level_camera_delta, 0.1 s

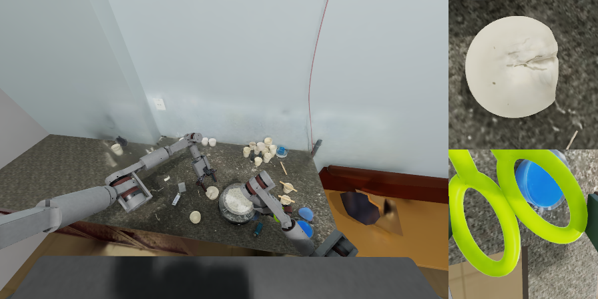R 254 690 259, 58 81 8, 81 -57 -14, 66. L -76 794 456, 32 88 -35, -63 -8 -77, 78. Base. Camera 889, 0 73 69, 100 0 0

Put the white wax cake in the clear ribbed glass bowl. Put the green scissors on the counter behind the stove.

R500500500500500500459 L498518505502503500501 B500500500
